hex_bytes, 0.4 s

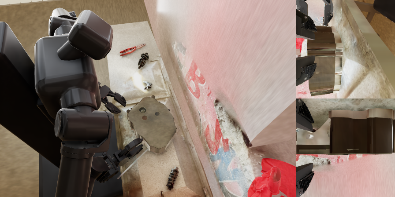R -27 971 397, 79 0 61, 2 -100 -2, 69. L -152 964 600, 78 40 -48, 52 -1 85, 36. Camera 1048, 0 82 57, 100 0 0

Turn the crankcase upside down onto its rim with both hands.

81285474680080080028D7517FC70A800800800909
